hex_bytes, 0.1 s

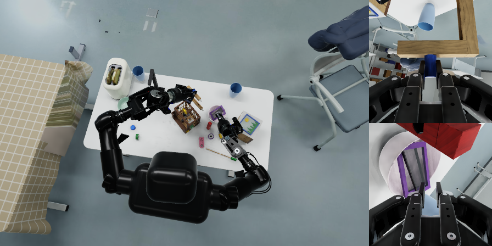R 209 1349 453, -8 61 79, -52 -70 49, 20. L 40 1108 496, 72 56 41, -59 19 79, 17. Camera 1444, -1 96 28, 100 1 0

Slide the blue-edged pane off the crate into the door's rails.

7868207578AD8107866CC800800800800800800F71
